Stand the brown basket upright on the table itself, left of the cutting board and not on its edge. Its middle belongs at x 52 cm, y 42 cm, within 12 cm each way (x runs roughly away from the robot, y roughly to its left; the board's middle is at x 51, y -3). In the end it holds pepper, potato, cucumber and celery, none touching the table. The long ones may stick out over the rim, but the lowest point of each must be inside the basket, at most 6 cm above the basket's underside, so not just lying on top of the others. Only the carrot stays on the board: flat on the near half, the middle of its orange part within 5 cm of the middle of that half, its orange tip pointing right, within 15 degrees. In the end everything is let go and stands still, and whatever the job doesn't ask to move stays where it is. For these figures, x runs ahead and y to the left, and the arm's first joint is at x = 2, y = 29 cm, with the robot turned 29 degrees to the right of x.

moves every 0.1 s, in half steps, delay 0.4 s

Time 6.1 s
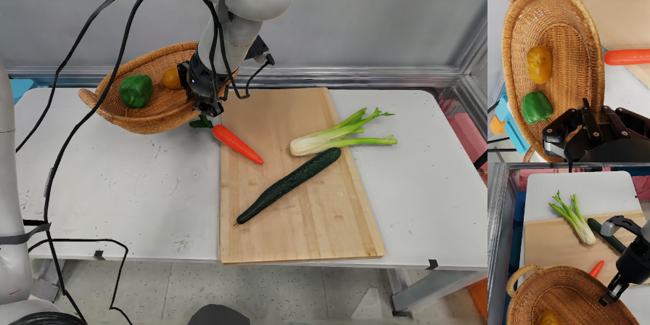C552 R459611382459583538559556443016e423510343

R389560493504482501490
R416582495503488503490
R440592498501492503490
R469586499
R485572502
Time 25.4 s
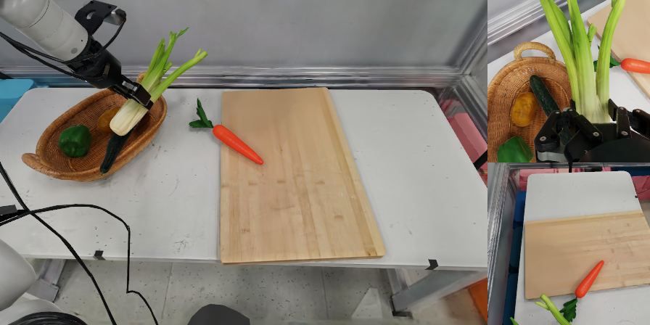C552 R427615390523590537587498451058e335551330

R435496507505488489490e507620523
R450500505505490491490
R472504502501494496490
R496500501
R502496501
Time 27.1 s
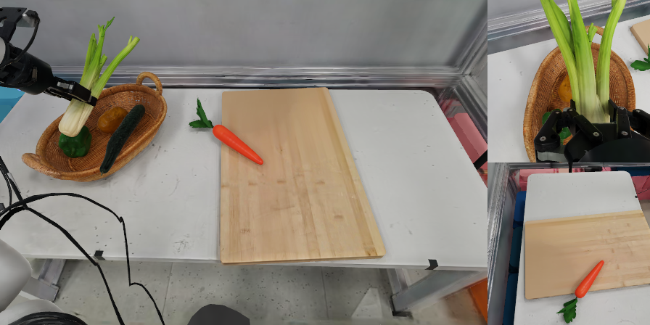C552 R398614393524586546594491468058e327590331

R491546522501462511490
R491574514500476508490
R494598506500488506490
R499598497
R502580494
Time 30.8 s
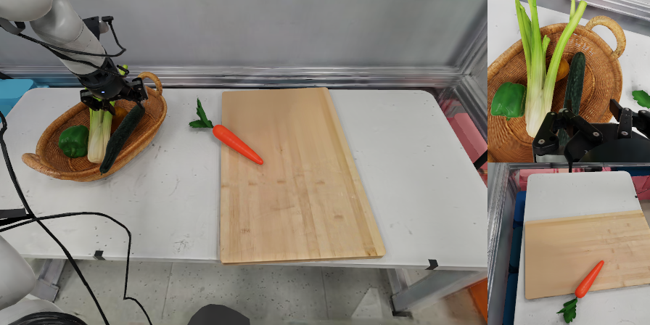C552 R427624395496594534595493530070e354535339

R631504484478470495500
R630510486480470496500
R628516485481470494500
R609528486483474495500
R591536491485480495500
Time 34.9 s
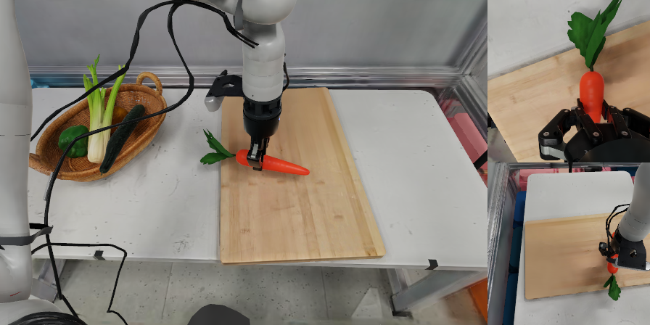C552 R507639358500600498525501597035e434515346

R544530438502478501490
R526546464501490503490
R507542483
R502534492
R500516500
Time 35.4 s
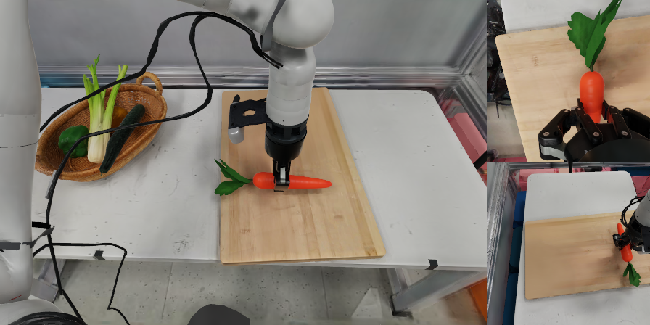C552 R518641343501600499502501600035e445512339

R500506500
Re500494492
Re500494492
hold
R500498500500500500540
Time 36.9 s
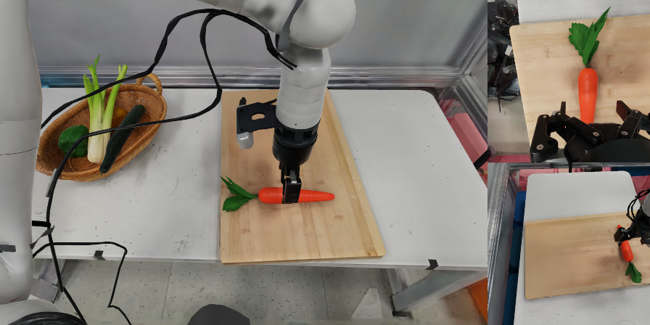C552 R518633341499600499499501600088e447508333

R502490501
hold
hold
hold
hold
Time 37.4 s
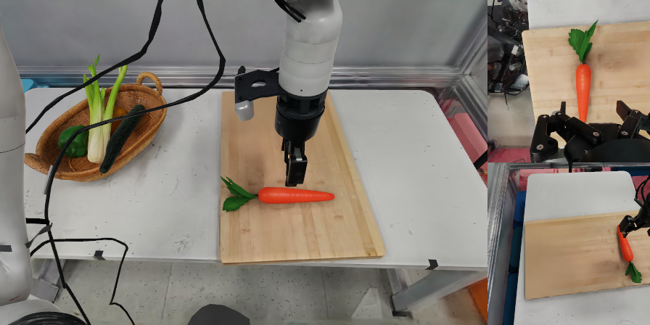C552 R519621341500600499499501600088e444504330

hold
hold
hold
hold
hold
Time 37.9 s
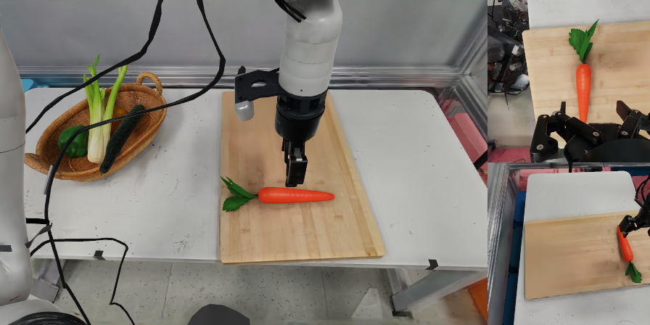C552 R519621341500600499499501600088e444504330

hold
hold
hold
hold
hold
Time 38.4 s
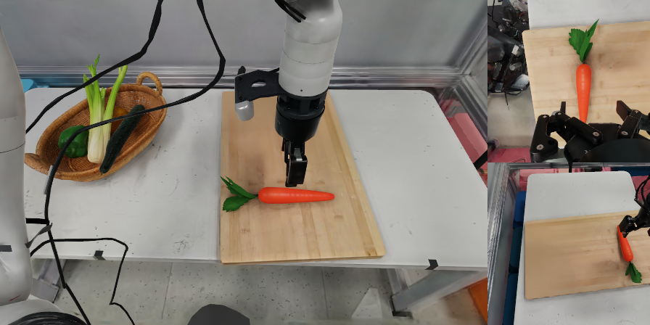C552 R519621341500600499499501600088e444504330

hold
hold
hold
hold
hold
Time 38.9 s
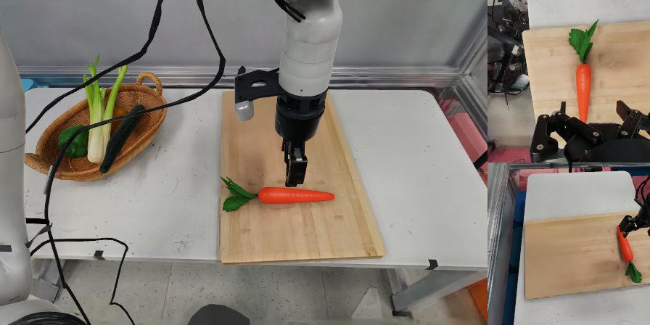C552 R519621341500600499499501600088e444504330

done
